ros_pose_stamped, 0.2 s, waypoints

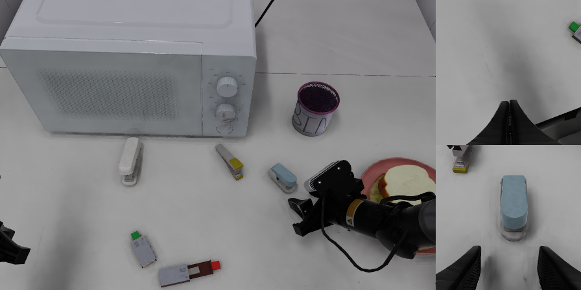R 343 -178 29, 57 45 -69, 61 -80 -2, 47. L 200 305 175, 32 -11 -94, -33 -95 0, 0. Camera 5 6 708, 56 -1 -83, 1 -100 2
right_pose: {position: {x: 0.3432, y: -0.1781, z: 0.0290}, orientation: {x: -0.872, y: -0.289, z: -0.371, w: 0.135}}
right_gripper: {position: 0.0469}
left_pose: {position: {x: 0.1996, y: 0.3051, z: 0.1752}, orientation: {x: 0.972, y: -0.163, z: 0.170, w: 0.027}}
left_gripper: {position: 0.0000}

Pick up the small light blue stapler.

right_pose: {position: {x: 0.3503, y: -0.1766, z: 0.0387}, orientation: {x: -0.865, y: -0.290, z: -0.387, w: 0.134}}
right_gripper: {position: 0.0476}
left_pose: {position: {x: 0.1996, y: 0.3054, z: 0.1751}, orientation: {x: 0.972, y: -0.163, z: 0.169, w: 0.026}}
